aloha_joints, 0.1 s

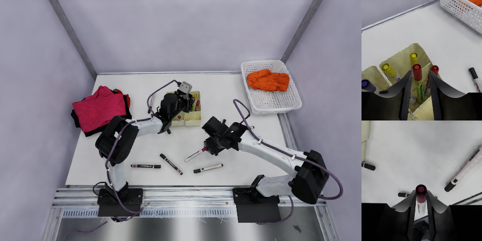R joints 47 75 56 -55 12 104, 191 -93 128, 34 8 -94, -79 -52 -33, 14. L joints -36 109 62 36 2 -3, 437 -24 163, 77 -60 -18, -60 -79 6, 26. Camera -160 16 970, 51 1 -86, 0 -100 -2
[-0.631, 1.904, 1.076, 0.636, 0.029, -0.044, 0.30, 0.828, 1.310, 0.983, -0.960, 0.205, 1.809, 0.17]

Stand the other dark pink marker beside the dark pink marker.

[-0.622, 1.857, 1.066, 0.607, 0.036, -0.036, 0.37, 1.010, 1.450, 1.215, -0.938, 0.531, 1.530, 0.00]
